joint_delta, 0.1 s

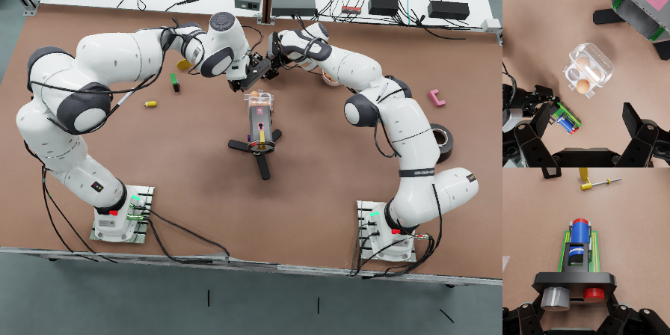R joints 28 69 5 -56 48 136 -94, 670 9 17, -1 68 -74, 100 1 -1, 78. L joints -32 9 -15 -117 -1 141 88, 434 45 250, 14 -22 -96, -69 68 -26, 88. Camera -302 10 1276, 36 1 -93, 6 -100 1

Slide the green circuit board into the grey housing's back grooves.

R500500500500500500500460 L484450487473521466480501
